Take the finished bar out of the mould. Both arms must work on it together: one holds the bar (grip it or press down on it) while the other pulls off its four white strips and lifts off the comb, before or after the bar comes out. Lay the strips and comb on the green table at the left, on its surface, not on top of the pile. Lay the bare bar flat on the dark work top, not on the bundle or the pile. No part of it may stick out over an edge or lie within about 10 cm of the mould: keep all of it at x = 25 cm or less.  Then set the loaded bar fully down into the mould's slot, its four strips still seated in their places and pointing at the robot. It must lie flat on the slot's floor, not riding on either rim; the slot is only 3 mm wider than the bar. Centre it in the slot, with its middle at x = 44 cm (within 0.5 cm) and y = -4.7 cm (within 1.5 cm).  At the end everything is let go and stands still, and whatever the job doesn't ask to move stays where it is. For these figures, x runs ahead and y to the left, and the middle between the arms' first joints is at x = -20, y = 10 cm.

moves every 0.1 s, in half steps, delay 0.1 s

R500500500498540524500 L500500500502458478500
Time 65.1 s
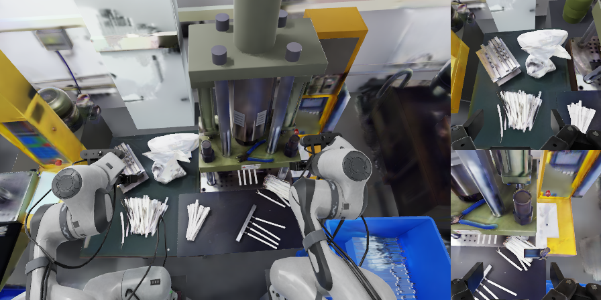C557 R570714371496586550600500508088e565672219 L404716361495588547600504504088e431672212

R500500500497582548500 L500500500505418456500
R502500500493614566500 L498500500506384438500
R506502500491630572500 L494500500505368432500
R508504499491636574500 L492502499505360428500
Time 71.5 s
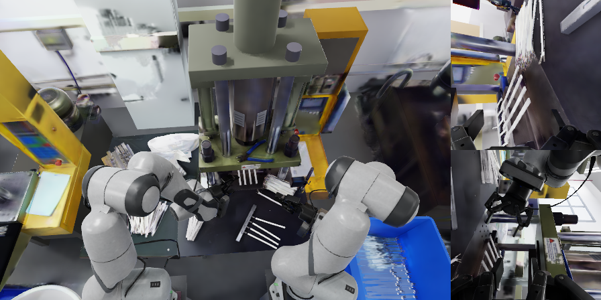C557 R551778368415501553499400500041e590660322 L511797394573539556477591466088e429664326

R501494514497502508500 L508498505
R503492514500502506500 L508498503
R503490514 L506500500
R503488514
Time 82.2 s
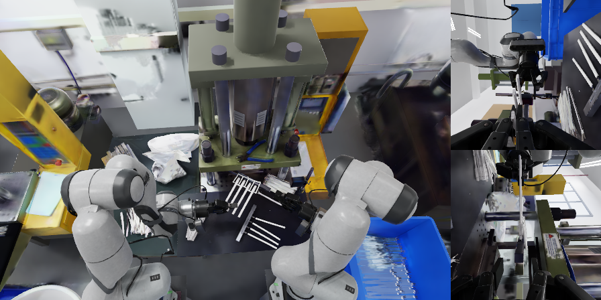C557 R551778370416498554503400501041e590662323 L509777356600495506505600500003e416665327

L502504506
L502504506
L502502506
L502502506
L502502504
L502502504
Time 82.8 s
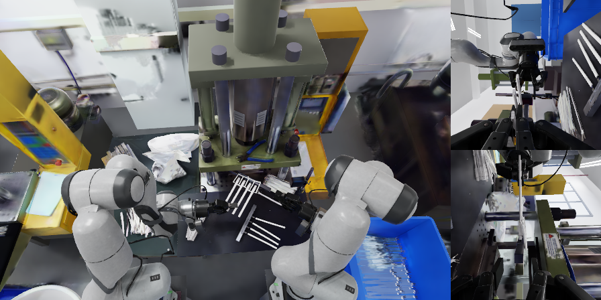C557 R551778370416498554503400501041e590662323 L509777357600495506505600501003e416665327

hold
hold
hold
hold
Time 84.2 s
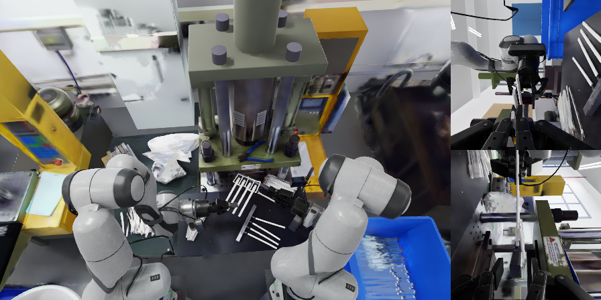C557 R544778375415497553504400500041e587662326 L509777357600495506505600500003e416666328

R481506521496496498500
R481504519496496498500
R479504519496496498500
R481504517496496498500
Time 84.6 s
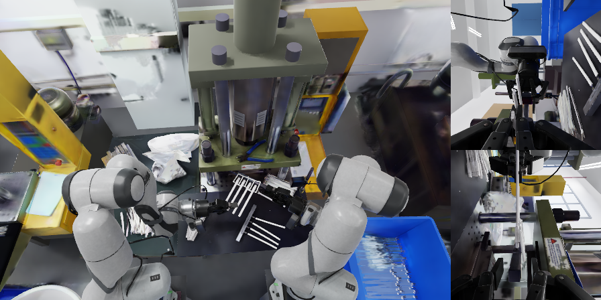C557 R541778377415497553504400500041e586662326 L509777357600495506505600500003e416666328

R485504515496496498500
R489504511496496498500
R493504510496496498500
R495504508496496498500
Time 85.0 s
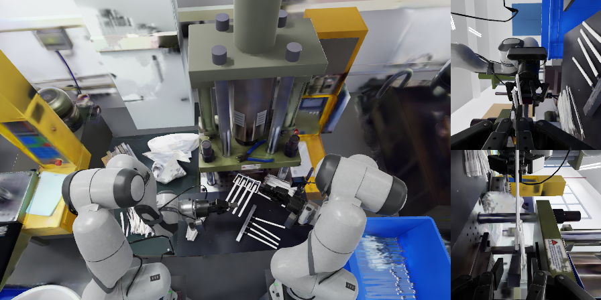C557 R540778378415497553504400500041e585662327 L509777357600495506505600500003e416666328

R495504508496496498500
R495504508496496498500
R495504508496496498460
R498502506496496500460
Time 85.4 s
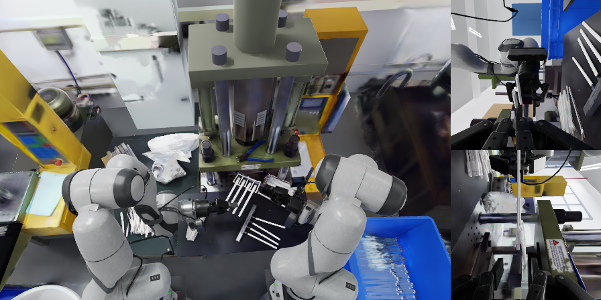C557 R539778378415498553503400500040e585662327 L509777357600495506505600500003e416666328

R498500504496498500462
R500500502498500500472
R500500498498500500482
R500500498500500500484
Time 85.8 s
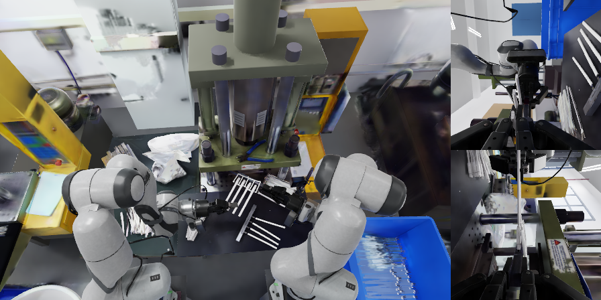C557 R539778379414499551502400502016e584661326 L509777357600495506505600500003e416666328

R500500498500500500484
R500500498500500500484
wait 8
L500500498500502500526
L500500498500502500526
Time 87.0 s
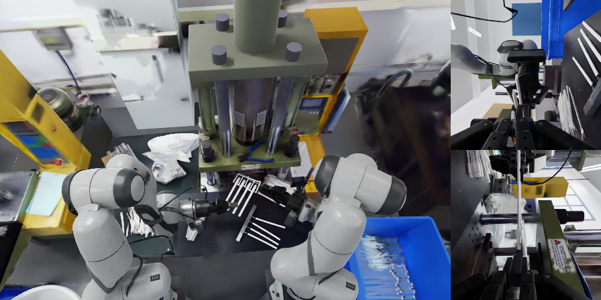C557 R539778379414499551502400502016e584661326 L509777357600495506505600501004e416666328

L496502498500502502524
R498492500 L488508497498500502515
R496488500 L458514495496500504505
R496488500 L430518493
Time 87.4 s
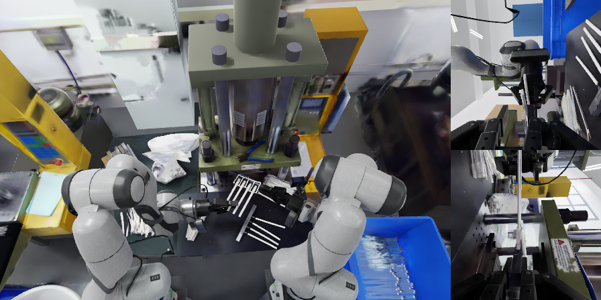C557 R539780379414501551501400504016e584661326 L510775357600494506506600503029e416665327

R498488500 L402516493501504508500
R500488502 L384514498507506515500
R500488502 L392512498507506517500
R500490502 L402506499514510525500
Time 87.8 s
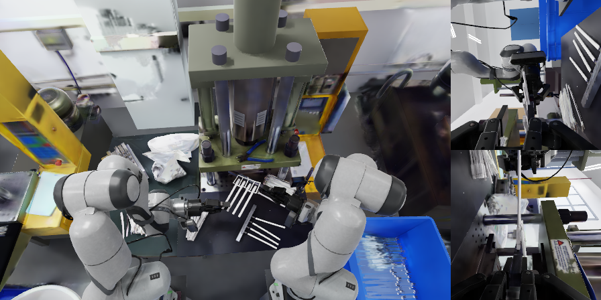C557 R539779378414501551501400503016e584661326 L499775357600496503504600506029e413663324

R500492502 L412502496520516533500
R502494502 L416498496523520540500
L414500500527520544500
R483498489 L410502502527518548500
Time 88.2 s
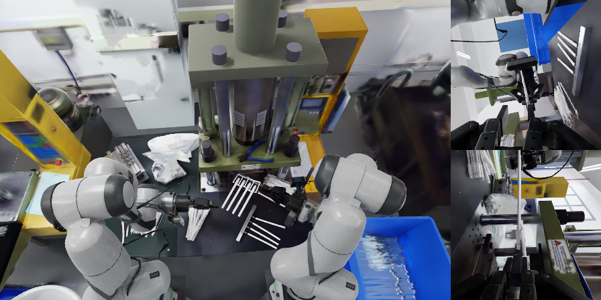C557 R539778379414499551502400502016e584661326 L488773357600507495494598520029e413657315

R464500475 L406504503529518548500
R439500460500498498490 L406506503529516548500
R419500448500496496490 L406506503527514546500
R431498459 L423510505517508537500
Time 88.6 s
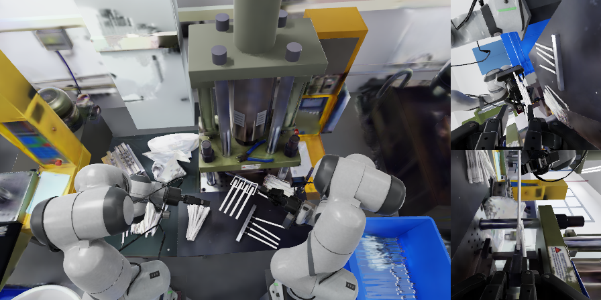C557 R534778375414498550503400501016e583661326 L478770357595528486480590539029e417650302

R429500459498498494490 L423510505518510535500
R429502459499498492490 L417512506519512537500
R444504466499498492490 L427516509516508531500
R434506463499498492490 L419512514518508533500
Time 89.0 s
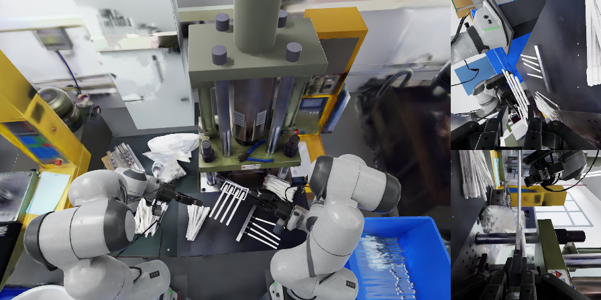C557 R524778369413497549503400500016e580660326 L470768356589543483471581551029e421646292

R426508465497498492490 L413510518522512536500
R438508474497498492490 L423514517518510531500
R426510473497496492490 L416510522520512533500
R419510476499496492490 L408508526522516536500
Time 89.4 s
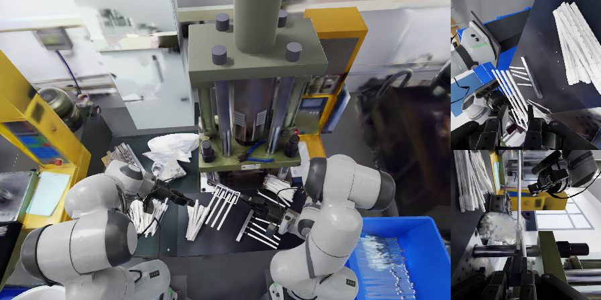C557 R515777365412498548502400500016e576659326 L462767356581556481465571561029e423645285

R435510481499496492490 L420510526518512529500
R425510485497494492490 L412506530520514531500
R418512490497496492490 L404508531520518533500
R434510493497496492490 L416510530516514529500
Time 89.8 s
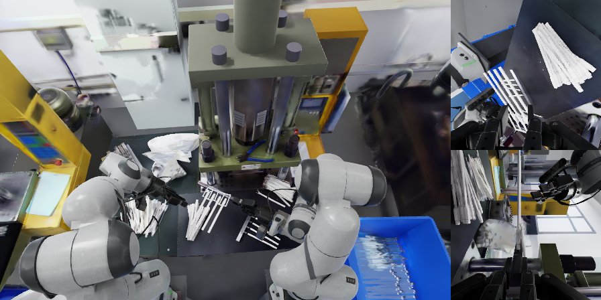C557 R504778364412499547502400500016e571659327 L453767356570568479463560571029e426644280

R424510495498496494490 L409506536518516529500
R420512498498494494490 L403508537518520533500
R436512504498496494490 L415510534516516527500
R423516505496494494490 L409508538516518529500
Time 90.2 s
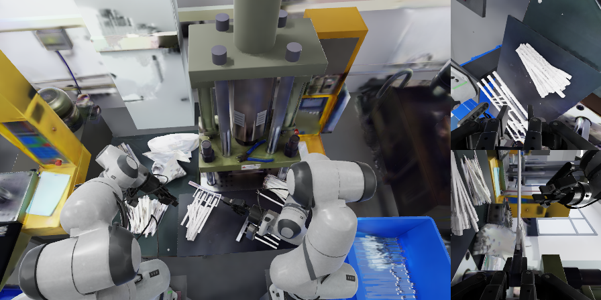C557 R494777364411499546501400500016e565659327 L443766357558579478463549579029e427644276

R415518510496494494490 L401508539516522533500
R429518511496496494490 L413508538514518529500
R417518510496494496490 L407506542514520531500
R411520512496494496490 L401508543516522533500
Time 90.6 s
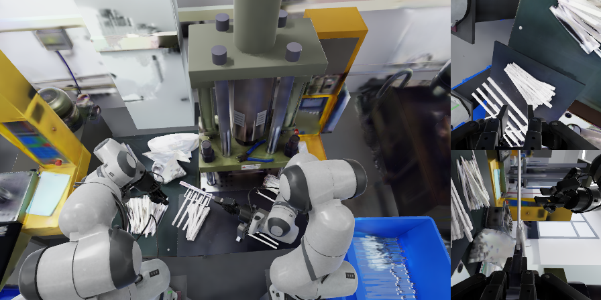C557 R484777365411500545500400499016e560658327 L433766359544587478467539586029e428644275

R425522511494496496490 L415510538512518527500
R415524510494496498490 L409508542514520529500
R409526512494496498490 L403506541514524533500
R423526511494496498490 L415506540512520527500
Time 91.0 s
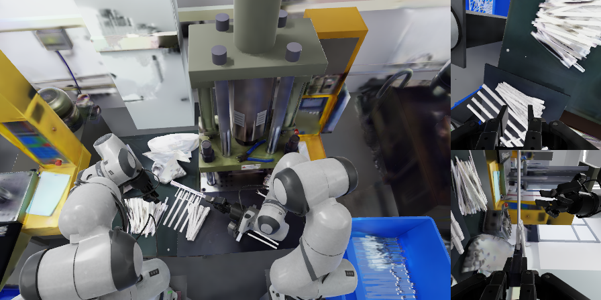C557 R474777366410500543500400498016e556659327 L423766361529593478472530591029e428644274

R413526512494496498490 L411504542514522529500
R407528514494496498490 L403504543516524531500
R421526511494498496490 L417506540514520527500
R411526510494496496490 L413504540514522529500
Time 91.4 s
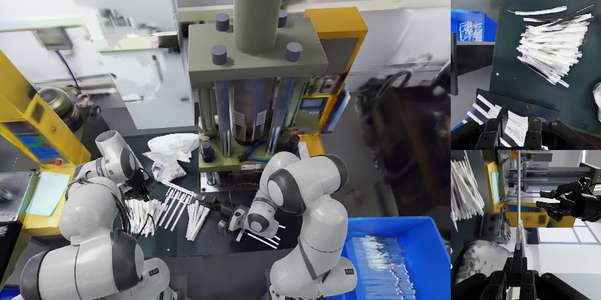C557 R464778368409499542500400498016e552661329 L412766363513597480480522595029e429644273

R405526511494496496490e474532532 L405506539516526533500
R419526508494496496490e480530531 L419506534512522527500
R411526510494496498490 L444508526509556511500
R405528513494498498490 L466510522504594496500
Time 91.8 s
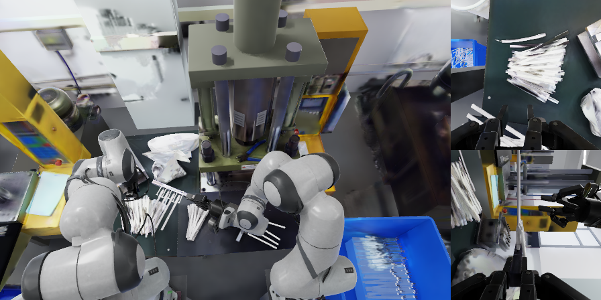C557 R453778369409500540500400499016e549663331 L402765366498599484490516598029e430644273

R419528510494498496490 L475510520503586492500
R407528510496498496490 L479510521501600488500
R401526509496496496490 L481510521501612486500
R415526508496498496490 L483510521501594488500
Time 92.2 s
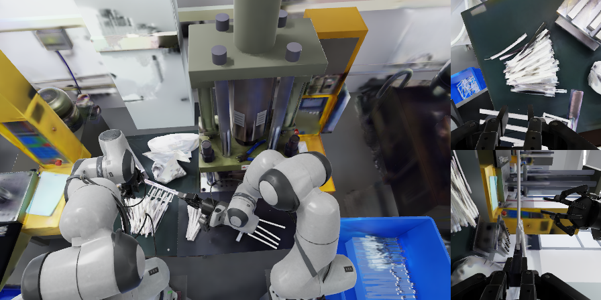C557 R443779371408500540500400499016e546666334 L401765366496599484536516592029e430644273

R415526506494498498490 L485512519501592488500
R421526507494498496490e482542535 L485512519501588490500
R425528505494498496490e486542535 L485512519501586490500
R433526505494498496490 L485512519503572492500
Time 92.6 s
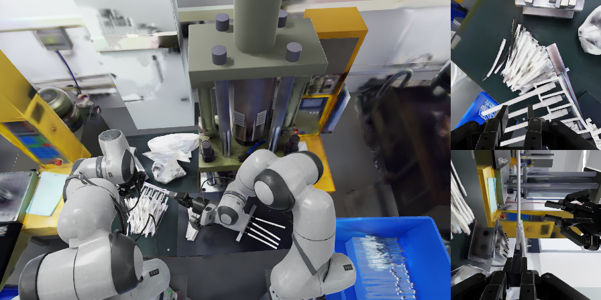C557 R433779372407500538500400499016e543669336 L401765366496599485576513564029e429644272

R443524508 L485512519503566492500
R451524507494502498490 L485512519503560492500
R456524505494502496490 L485512519502554494500
R458524501496500496490 L483512519502548494500
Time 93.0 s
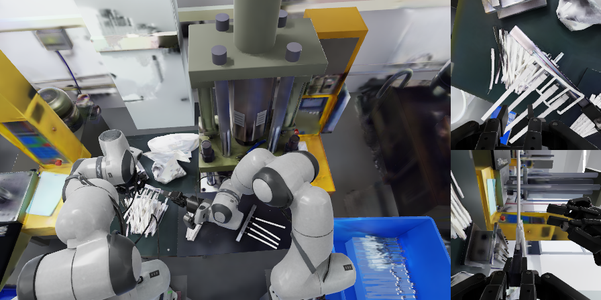C557 R428779374407500538500400499016e542672338 L401765366496599485593509535029e428644272

R458522497496498496490e496530524 L483512519502544496500
R458522497494498496490e498530526 L483512519502542496500
R458520497494500496490 L485512519502540496500
R468520498494500498490 L485512519504530498500
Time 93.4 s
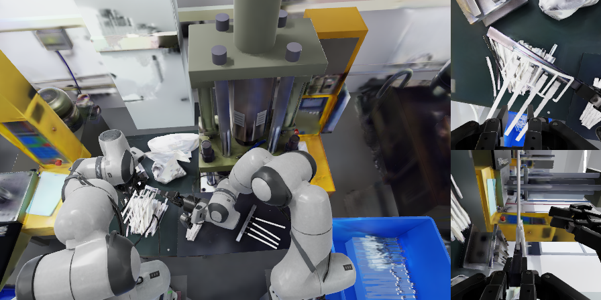C557 R424780374407500537500400499016e541674340 L401765366495599485599507513029e427644272

R476518500 L485512519501564492500e475500512
R482520499494500496490 L483512517499602488500e471500510
R484518499494500496490 L485514517501586488500
R484516497494500496490e509520519 L485514517500554494500
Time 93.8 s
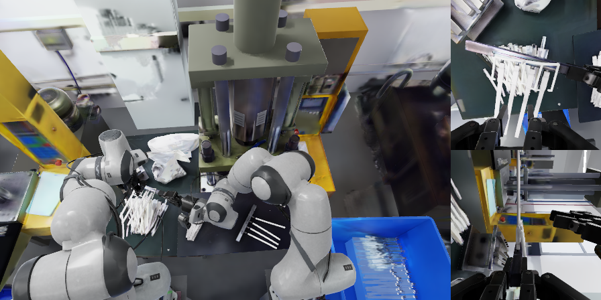C557 R422780374407500537500400499016e541675341 L401765367495599485598501479029e426644271

R484516497e509518519 L485514517502524498500
R486514497 L483514517504510500500
R492512499 L483514517504506502500
R496508500 L483514517
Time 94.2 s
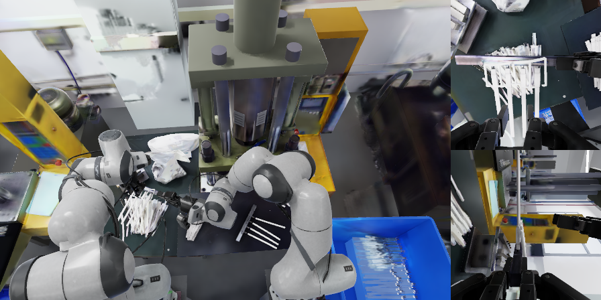C557 R421782374407502537498400501016e542677342 L401765367496599486593499464029e425644271

R498504500 L485514513
L491512511
L495510510
R502496498 L498508506
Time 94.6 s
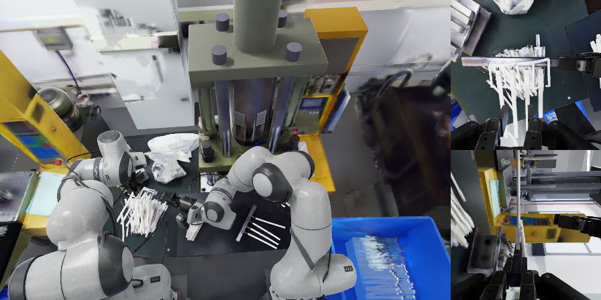C557 R420783374407502537498400502016e542678343 L399766368494599488593501463029e424644271

R502496498 L500504506
R502496498 L500498504
R502496498 L500496504
R502496498 L500494504
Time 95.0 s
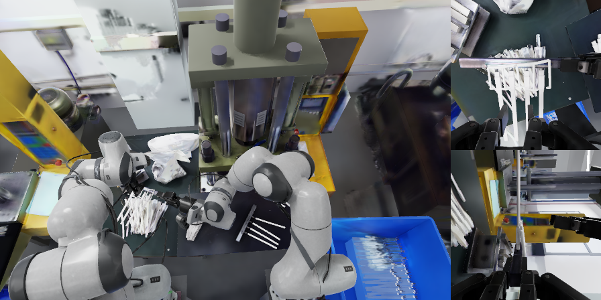C557 R420783374407502537498400502016e542678343 L399767368494599487593500462029e424644273

R502496498 L500494504
R502496498 L500496502
R502496498
R502496498
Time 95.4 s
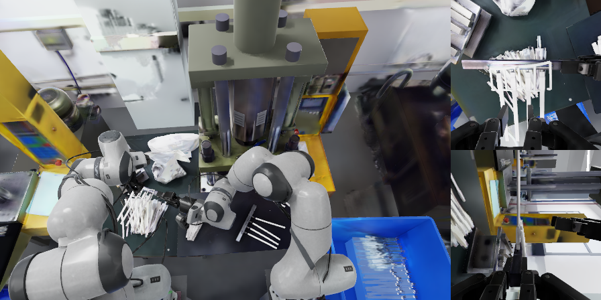C557 R420783374407502537498400502016e542678343 L399767369494599488593501462029e424644273

R502498498
hold
hold
hold
hold
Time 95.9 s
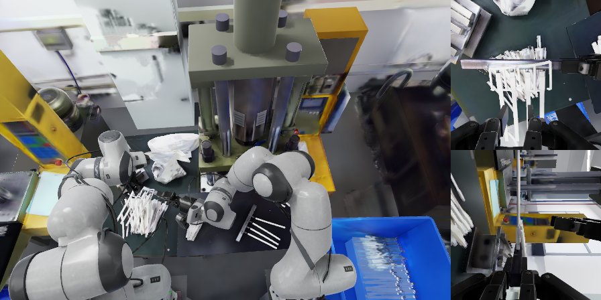C557 R420782374407502537498400501016e542678343 L399767369494599487593501462029e424644273

hold
hold
hold
hold
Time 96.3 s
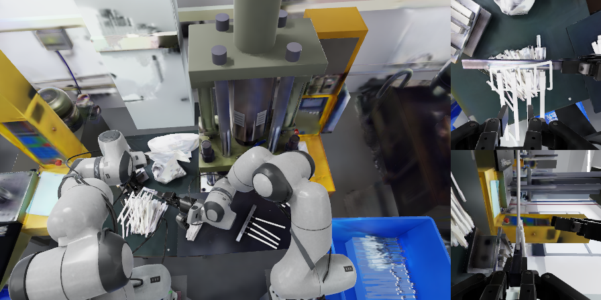C557 R420783374407503537498400501016e542678343 L399767369494599487593500463029e423644274

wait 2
L506514524496500494500
L513528549495500488500
L517548569493500481492
L522566580492500477492
L519566572491502479494
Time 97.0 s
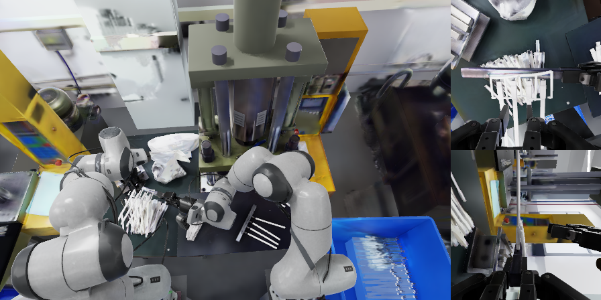C557 R420783374407503537498400501016e542677343 L400769373498599485593496464024e422644280

L512570551495502484500
L508568531499502490500
L505546516503502492500
L503526510504502494500
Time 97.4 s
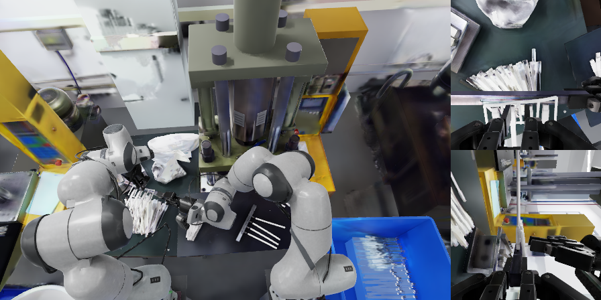C557 R421783374407503537498400501016e542677343 L402779379504598480593489465021e419647293

L501508510506502494500
R496492502 L499504510506502494500
R496492502 L499504510506502494479
R496492502 L499504508506502494479
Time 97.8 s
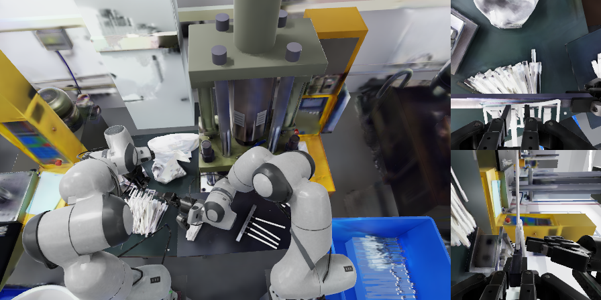C557 R421783374407503537497400502016e542677343 L402781380504598480593489464019e419647295

R496494502 L500504506504502496482
R498494502 L500504502502502498492
R496494500 L496504500
R496494500 L496504500
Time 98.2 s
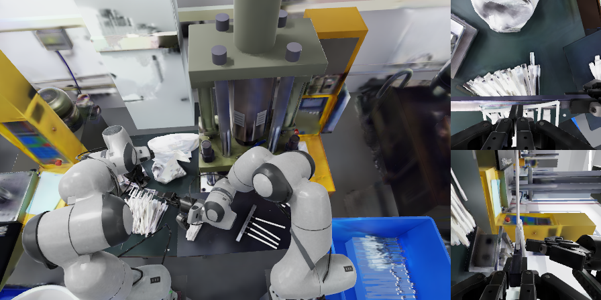C557 R421783374407503538497400502016e542677343 L403780381506598482592487464004e419647295

R496494500 L496504500
R496494500 L496504500
R496494500 L496504500
R496494500 L496504500
R496494500 L496504500
R496494500 L496484500
R496494500 L496466500
R498496498 L498446500
R500500496 L500432496
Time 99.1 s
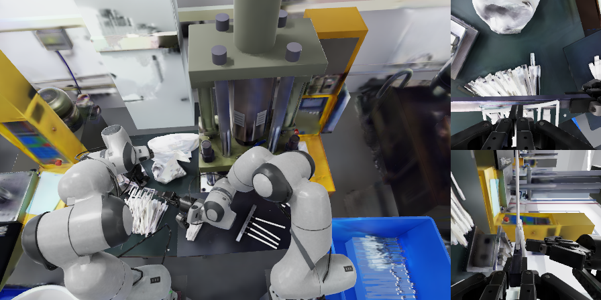C557 R420782375408502538498400501016e542677343 L402779381507598483592487463004e419647294

R503508492 L500442494
R505518490 L503454492
R507522492498500494490 L503468492
R509524493498500494490 L503476492
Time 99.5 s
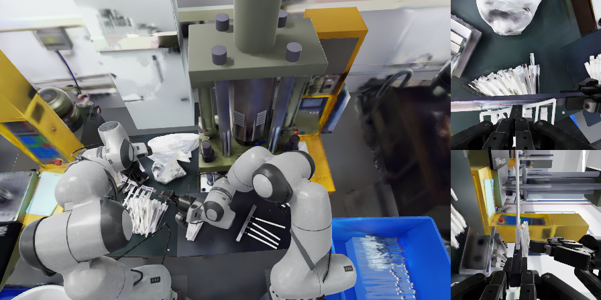C557 R420780375407499537501400500016e542677342 L402774382507598483592487463002e419646292

R508522495498500494490 L502478494
R506518498 L502480494
R504512504 L503482490
R501506508 L503486490
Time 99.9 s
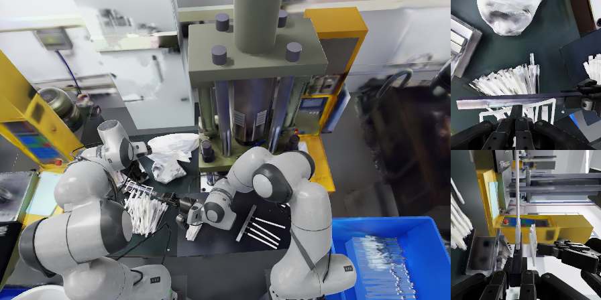C557 R420782373407502536498400501016e542677342 L402772382507598483592487463002e419646291

R501502510 L503492492
R499502508 L500498496
R500500506
R498500506 L500506498
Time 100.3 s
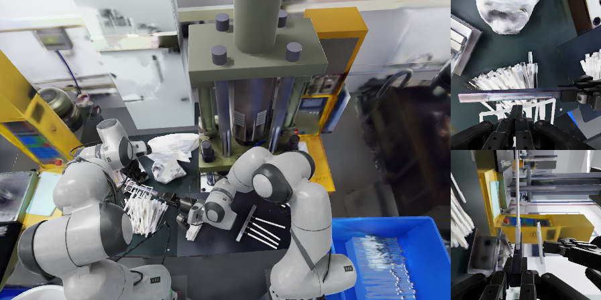C557 R421782373407502537498400501016e542677343 L402770381507598483592487463002e420646290

R498500506 L500506498
R498500506 L500506498
R498500504 L500506498
L500506498
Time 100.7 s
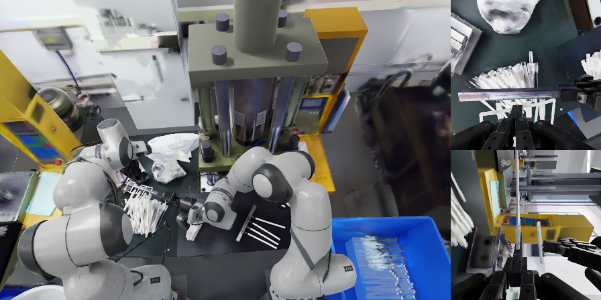C557 R421782374407502537498400501016e542677343 L402770381506598482592488463002e420646290

L500504500
hold
hold
hold
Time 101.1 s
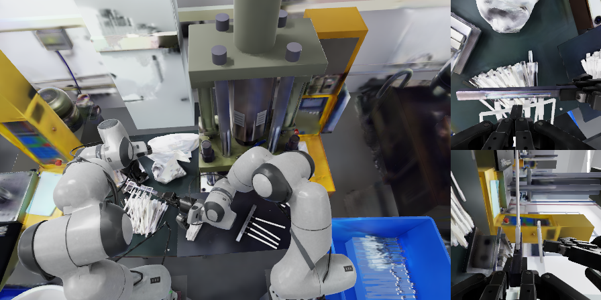C557 R421783374407502537498400501016e542678343 L403771380506598482592488463002e420646290

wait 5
L477516488500496500498
L454530475500492498498
L446534470500490498498
L432540463502488496498
L429544461502490496498
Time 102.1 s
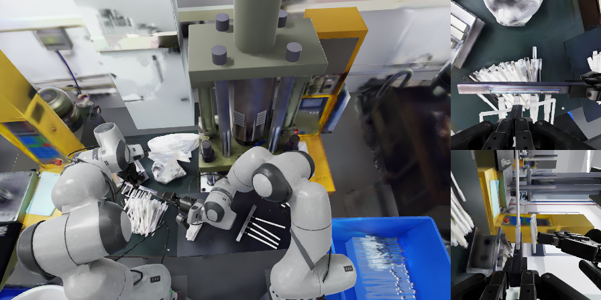C557 R420783374407502537498400501016e542678343 L398774377507598481594487468002e419646290

L425546457502490494498
L446534468502494496498
L446534468502494494498
L444536468502494494498
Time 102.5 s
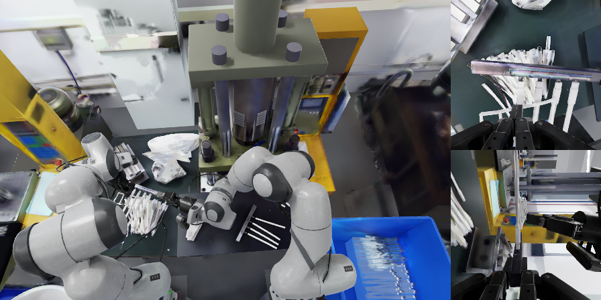C557 R420783374407502537498400500016e542678343 L388780372509598481595486474002e416646291

L433546461502492494498
R500494502 L446542468502494494498
R500494504 L444544466502492494498
R500488504 L438550466504492494498
